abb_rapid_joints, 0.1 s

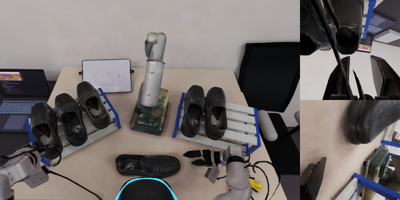R joints -67 -65 79 51 -86 -64 -69, 271 -196 57, 14 82 -55, 8 55 83, 86. L joints -117 117 -76 8 36 -72 -63, 243 374 264, 62 39 -68, -50 86 4, 27. Camera 1 3 837, 61 -3 -79, -2 -100 2
T_ROB_R: MoveAbsJ [-66.7,-64.7,79.3,50.9,-85.6,-64.3,-68.7], vmax, fine, tool0;
T_ROB_R: g_MoveTo 86.1;
T_ROB_L: MoveAbsJ [-117.0,116.8,-75.6,7.5,35.6,-72.5,-62.5], vmax, fine, tool0;
T_ROB_L: g_MoveTo 26.6;

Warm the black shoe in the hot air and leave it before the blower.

T_ROB_R: MoveAbsJ [-61.3,-73.9,75.1,45.1,-74.1,-67.7,-62.1], vmax, fine, tool0;
T_ROB_R: g_MoveTo 86.4;
T_ROB_L: MoveAbsJ [-118.5,115.2,-76.1,7.6,38.0,-75.5,-53.0], vmax, fine, tool0;
T_ROB_L: g_MoveTo 25.4;
